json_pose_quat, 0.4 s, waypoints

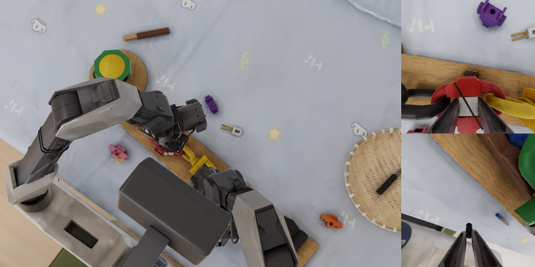R 140 -116 64, -41 -31 -86, 59 -81 1, 10. L 277 145 50, -1 -1 -100, 8 -100 0, 27. Camera 167 -38 1190, 15 11 -98, 58 -82 0
{"right": {"position": [0.140, -0.116, 0.064], "rotation": [0.085, 0.917, 0.299, -0.250], "gripper": 0.010}, "left": {"position": [0.277, 0.145, 0.050], "rotation": [0.002, 0.999, 0.041, -0.004], "gripper": 0.027}}

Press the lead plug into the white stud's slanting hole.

{"right": {"position": [0.140, -0.114, 0.066], "rotation": [0.083, 0.918, 0.300, -0.245], "gripper": 0.000}, "left": {"gripper": 0.000}}
